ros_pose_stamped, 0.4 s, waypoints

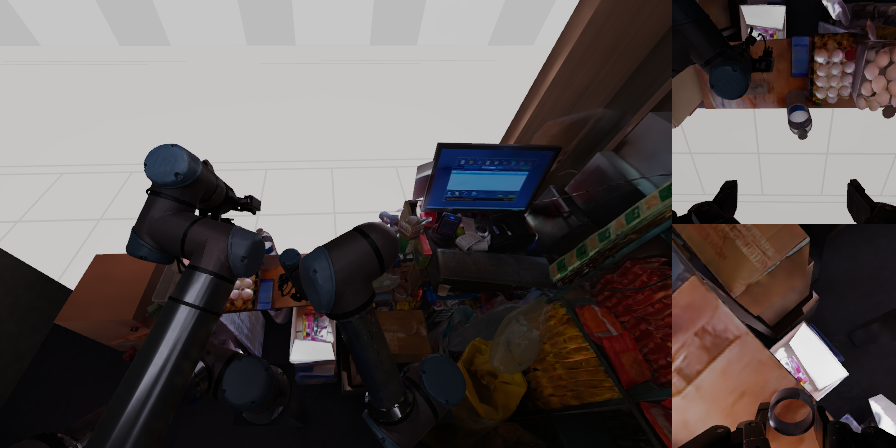R 381 138 68, 1 -13 -99, -77 64 -9, 38. L 380 293 614, 48 -2 -88, 0 100 -2, 87. Camera -118 37 1161, 64 -2 -77, -2 -100 1
right_pose: {position: {x: 0.3806, y: 0.1377, z: 0.0684}, orientation: {x: 0.422, y: -0.904, z: 0.061, w: 0.024}}
right_gripper: {position: 0.0384}
left_pose: {position: {x: 0.3799, y: 0.2929, z: 0.6142}, orientation: {x: -0.003, y: 0.969, z: -0.010, w: 0.246}}
left_gripper: {position: 0.0874}

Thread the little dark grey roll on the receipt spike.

right_pose: {position: {x: 0.3840, y: 0.1361, z: 0.0748}, orientation: {x: 0.417, y: -0.906, z: 0.061, w: 0.025}}
right_gripper: {position: 0.0000}
